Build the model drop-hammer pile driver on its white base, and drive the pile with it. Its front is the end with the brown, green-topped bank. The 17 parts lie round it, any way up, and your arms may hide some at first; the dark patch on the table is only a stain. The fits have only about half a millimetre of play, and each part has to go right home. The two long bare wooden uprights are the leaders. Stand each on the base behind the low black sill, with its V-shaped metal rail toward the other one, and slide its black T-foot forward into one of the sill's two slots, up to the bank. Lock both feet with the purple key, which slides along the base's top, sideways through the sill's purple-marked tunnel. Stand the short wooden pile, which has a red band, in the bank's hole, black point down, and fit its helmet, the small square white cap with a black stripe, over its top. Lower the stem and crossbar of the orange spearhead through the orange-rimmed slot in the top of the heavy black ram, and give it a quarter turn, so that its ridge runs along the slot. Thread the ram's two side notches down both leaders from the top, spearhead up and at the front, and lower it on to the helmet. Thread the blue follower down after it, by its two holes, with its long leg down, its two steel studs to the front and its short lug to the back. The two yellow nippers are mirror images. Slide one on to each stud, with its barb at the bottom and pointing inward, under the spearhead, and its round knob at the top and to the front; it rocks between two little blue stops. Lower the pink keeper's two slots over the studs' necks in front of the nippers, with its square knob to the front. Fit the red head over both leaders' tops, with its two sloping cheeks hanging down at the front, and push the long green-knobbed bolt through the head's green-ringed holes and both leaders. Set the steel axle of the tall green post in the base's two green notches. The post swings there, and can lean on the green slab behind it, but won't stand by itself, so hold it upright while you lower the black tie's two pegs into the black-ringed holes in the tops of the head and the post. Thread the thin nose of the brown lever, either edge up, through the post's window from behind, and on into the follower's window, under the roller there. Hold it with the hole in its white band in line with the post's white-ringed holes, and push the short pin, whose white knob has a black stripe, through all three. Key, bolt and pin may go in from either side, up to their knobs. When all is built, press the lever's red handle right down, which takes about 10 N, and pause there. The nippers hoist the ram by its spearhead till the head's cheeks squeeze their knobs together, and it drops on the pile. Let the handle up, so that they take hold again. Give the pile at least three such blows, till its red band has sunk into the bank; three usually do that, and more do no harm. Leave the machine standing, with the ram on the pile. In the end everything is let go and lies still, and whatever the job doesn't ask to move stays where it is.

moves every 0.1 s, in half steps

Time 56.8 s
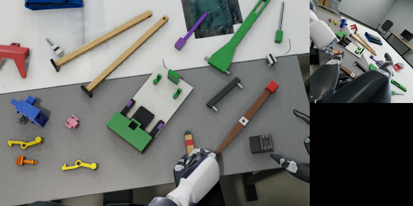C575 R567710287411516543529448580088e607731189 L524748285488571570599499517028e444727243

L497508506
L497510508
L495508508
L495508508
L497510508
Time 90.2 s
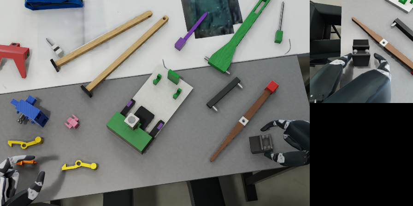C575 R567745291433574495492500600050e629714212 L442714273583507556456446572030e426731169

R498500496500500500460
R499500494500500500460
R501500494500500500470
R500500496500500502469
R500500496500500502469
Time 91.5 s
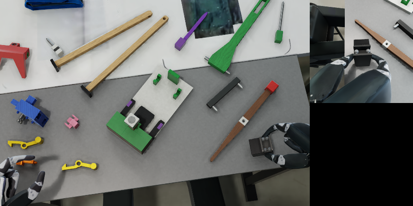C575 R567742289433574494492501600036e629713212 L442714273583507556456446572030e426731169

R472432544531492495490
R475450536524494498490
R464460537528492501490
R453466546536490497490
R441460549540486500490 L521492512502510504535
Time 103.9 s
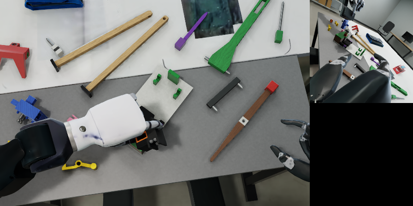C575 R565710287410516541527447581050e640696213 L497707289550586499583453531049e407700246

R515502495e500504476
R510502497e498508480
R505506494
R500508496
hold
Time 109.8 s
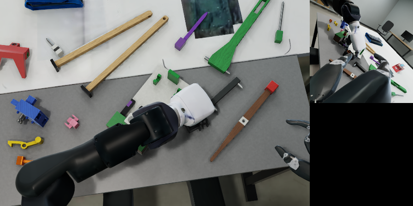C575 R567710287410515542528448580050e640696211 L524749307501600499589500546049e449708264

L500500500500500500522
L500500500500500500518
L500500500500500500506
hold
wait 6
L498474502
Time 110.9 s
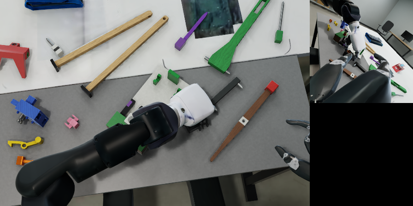C575 R567710287410515542528448580050e640696211 L523749307501600499589500546062e449708264

L496448504500498498500
L477426510505490486500
L456414518510482479500
L428420519512476477500
L414428516514474477500
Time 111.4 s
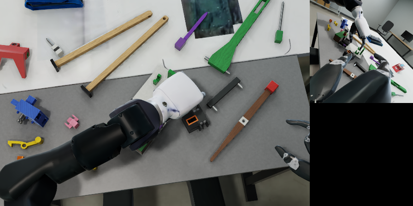C575 R567710287410515542528448580050e640696211 L516731310514599506582485555062e439707262

L402436513516472479460
L397440510516470481460e431526445
L401462505511472489476e447532445
L412486496503476492500
L420498492501478494500
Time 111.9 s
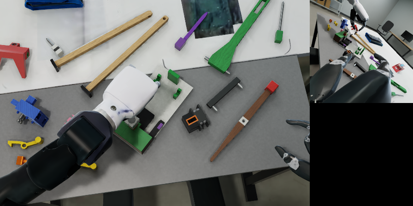C575 R567710287410515542528448580050e640696211 L495720312523595520566470569021e425711252

L421508491498478500500
L421522487494480503500e478530452
L423528485492480503500e485536448
L453520488494486499500
L455522484494488501500
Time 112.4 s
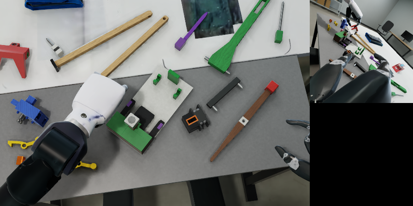C575 R567710287410515542528448580050e640696211 L479724309519596519556473579021e419716242

L441524482494484503500
L425530481492480503500e480520454
L451520485494486503500e493520465
L454520480494488503500
L444522475494486503500
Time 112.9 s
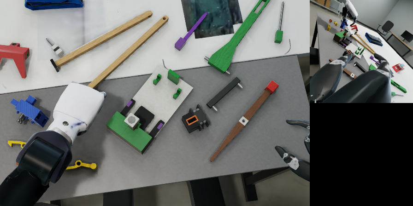C575 R567710287410515542528448580050e640696211 L467729306515598516547479586021e416718235

L428526471491480505500
L450520479494486503500
L452516477494488503500e493512467
L442518472493484505500e490512461
L433524466491482505500
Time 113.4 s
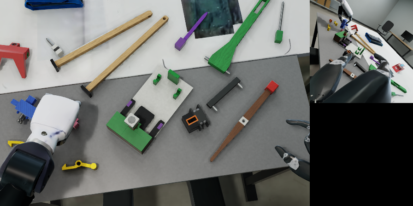C575 R567710287410515542528448580050e640696211 L454733300509599513536485592021e411720227

L458518474494488503500
L454514474494488503500
L443514466493486505500
L432518459491482507500e484504454
L454514472493486505500e497508470
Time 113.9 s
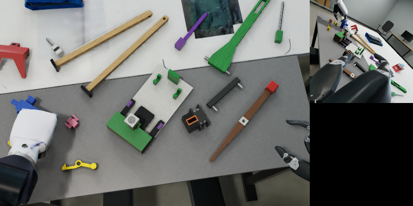C575 R567710287410515542528448580051e640696211 L441737294503600508526491596021e407719218

L459514470493488505500
L449514461491486505500
L440516458491484507500
L457510470495488506500
L468514475496492504500
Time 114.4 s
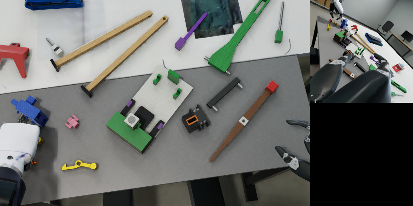C575 R567710287410515542528448580051e640696211 L432740287499600503518497598021e404719211

L470518477496492504500e507512472
L470520479496492504500e509514473
L478518482496492502500
L485516487496494502500
L491514493
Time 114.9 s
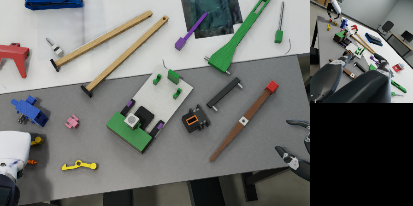C575 R567710287410515542528448580051e640696211 L427743283496600501513500599021e404720206

L494514495
L498516496
L498518498e515516489
L498518498e517516490
L500514498
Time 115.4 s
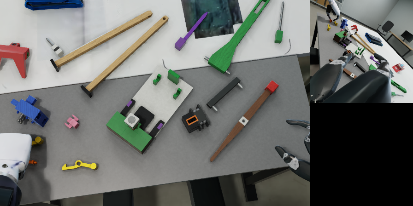C575 R567710287410515542528448580051e640696211 L426747283496600500513500599021e406723204

L498506498
hold
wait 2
L498506500
L498512498
L500516496
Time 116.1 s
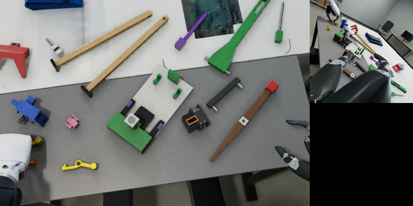C575 R567710287410515542528448580051e640696211 L426748283496600501512500599021e407723203

L502512496
L500512498
L500514498
L500516496
L502512496
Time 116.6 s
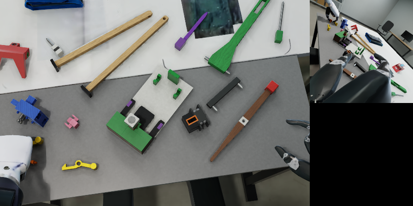C575 R567710287410515542528448580051e640696211 L426751282496600501512500599021e408724202

L502506498e510508497
hold
hold
hold
hold
hold
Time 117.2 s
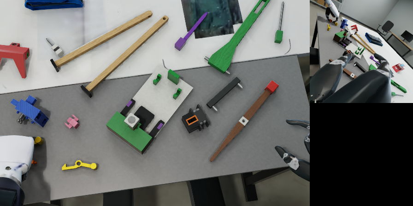C575 R567710287410515542528448580051e640696211 L426751282496600501512500599021e409725202

L496500498498498500481
L496500498498498500481
hold
hold
hold
hold
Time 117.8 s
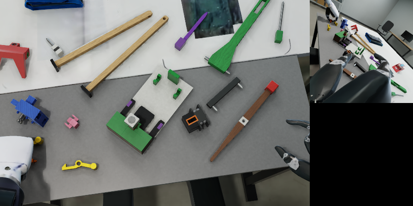C575 R567710287410515542528448580051e640696211 L426752282496600500512501599006e409725202

R482492496508496497478 L504476502500502498497
R465482491517490492478 L508452505500502496497
R451476487525484488490 L533450507500508484497
R443472487529480487500 L555456513498514476497
R443472485529480487500 L567478510495516471497
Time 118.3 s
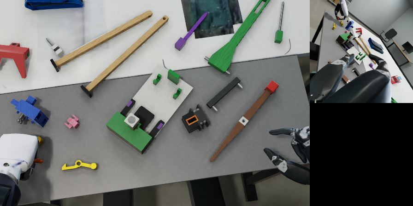C575 R558706284408518534513432573032e638699214 L433745281508600495518504598006e408724206

R443472485531482487500 L571490509493518467497e493490528
R465480491521490494500 L548496506496512480497e486486517
R467484491521490492500 L542496504496510482497
R457488486527486487500 L556494501493512471497
R451484483532484485500 L568490500491514465497
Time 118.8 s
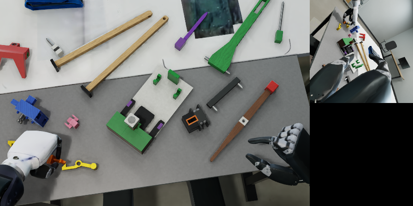C575 R547703280406522527496417556032e636702219 L447744281531594485530506595006e408723210

R451482483533486487500e492500545 L570486503493514465497e498494520
R453482484533486487500e493494550 L568478502493514465497e492488521
R455478486538486485500 L562478498491514467497
R459478488540488486500 L558472499493512467497
R459486486535488487500 L560468500493512463497
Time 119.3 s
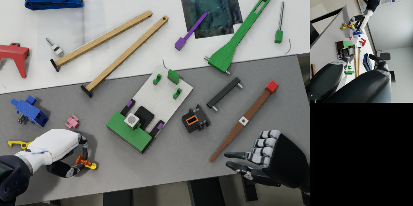C575 R537701274407528523479407528032e634702228 L463739279555579472543502590006e409723215

R461488488535488487500e489490549 L560460500493512463497e500494520
R461490488537488487500e491482553 L556458499493510463497e496490520
R463486492540490486500 L548458499491510467497
R466484497539492488500 L544456500491508465497
R467490493539492488500 L544448500491508463497
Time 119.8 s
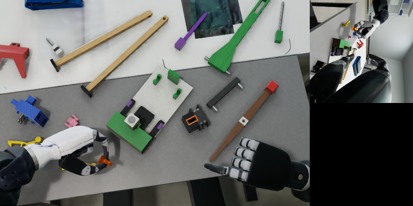C575 R529701271409533524466406500032e631701236 L475730278573558462549495587006e411723218

R467492493539492490500e486486545 L542444500492508461497e506496521
R466492495537492489500e485482549 L538442504491508463497e500492522
R468488499541492490500 L530444503491508467497
R470486503541494492500 L526440506489508465497
R470490501539494492500 L526436506489506463497
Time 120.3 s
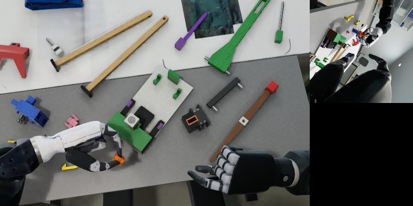C575 R521702270411534530456418464032e628699246 L484715278584525452552486584006e415724223

R470490503539496492500e482486541 L519434510489506463497e512500521
R470488503539496492500e482484541 L515434509488506461497e508496519
R471486505541494492500 L509438515487504465497
R471486507541494494500 L507438515487504465497
R471486509541496496500 L504434516487504465497
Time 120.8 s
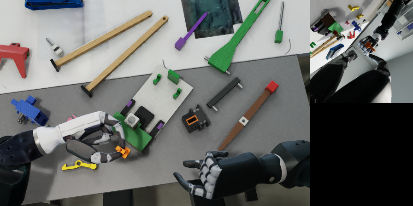C575 R515702271413530538452439438032e624697253 L486699280584491447551480584006e419725227

R471486509541498496500 L500434520487504463497e514500519
R471482509539498496500 L494438522487502465497e508496519
R471480507538496498500e479482534 L492446521487502469497
R473480510540496498500 L492456517488502475497
R473478512542498498500 L494464518492502479497
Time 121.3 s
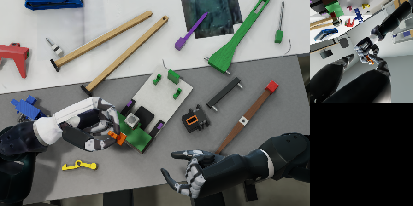C575 R509700274413520546450466420032e619694260 L484686284577463447547476585006e422726230

R473474513542498498500 L497478510495502487497e489488509
R471472511540496500500 L499490506e479484506
R471472509540496500500
R471472509540498500500
R471470509540498502500 L500496500
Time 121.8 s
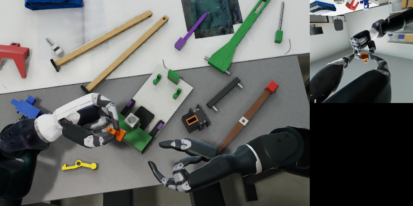C575 R503696277413506549450494413032e615692266 L484684285575459447547475585006e421724232

R469468509540498502500 L500496500e484488500
R469470511532498501500 Le482486500
R471476511524498500500
R475480512518498502500
R483488508512500501500
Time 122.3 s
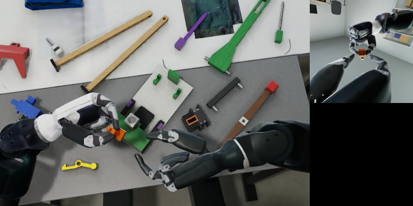C575 R497690280413493548451516414032e609690271 L484684285575459447547475585006e419723232

R485492507e489482515
R485494505e489482515
R485490507 Le486490501
R483490508 Le486490501
R483492508502500500500
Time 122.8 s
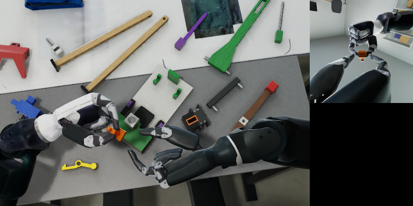C575 R494689281413492549451518415032e606688274 L484684285574459447547475585006e417722232

R487494505
R494496501
hold
hold
hold
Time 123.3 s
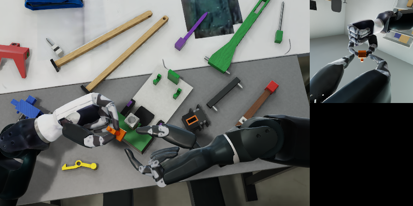C575 R493689282413492548451519415032e605687275 L484684285574459447547475585006e417721232

R494500503
R487500505
R484498502500502498500
R488498501
R488496499e491482511
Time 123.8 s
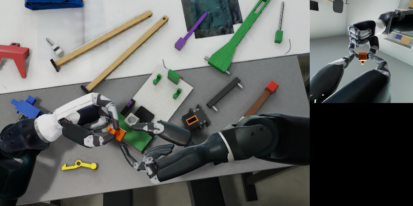C575 R491689283414492550450519416032e603687276 L484684285574459447547475585006e417721232

R488498503e489482513
R485490507
R489488505
R490492503
R488496503
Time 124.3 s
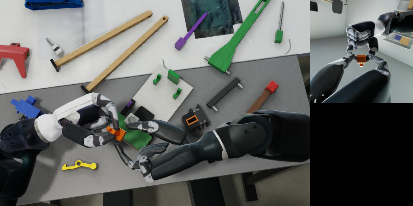C575 R488689284413493550450520416032e601685278 L484684285574459447547475585006e417721232

R485496505
R490496503
R496498502
Re500490504
Re500490504
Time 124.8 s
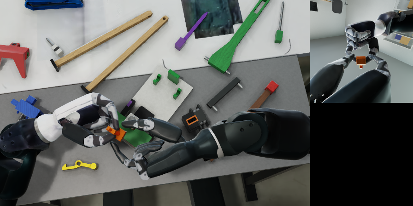C575 R486689285413493549450519415032e599685279 L484684285574459447547475585006e417721232

R500494500
R500494500
hold
hold
hold
R502500500500500500470
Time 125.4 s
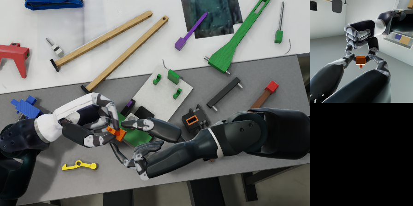C575 R486688285413493549450519415032e599684280 L484684285574459447547475585006e417721232

R502500500500500500470
R500500500500500500486
R500500500500500500486
R500500500500500500486
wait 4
L500500500500500500524
L500500500500500500524
L500500500500500500515
